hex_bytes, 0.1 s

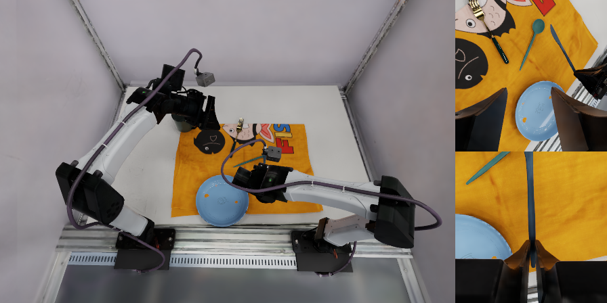R 120 745 290, 14 76 63, 98 0 -21, 7. L -53 593 442, 72 63 31, 64 -42 -64, 54. Camera 850, 0 87 49, 100 0 0

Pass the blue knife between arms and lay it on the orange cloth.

83B7F07FE894805743FFF7E07FB8167F17EC83F631
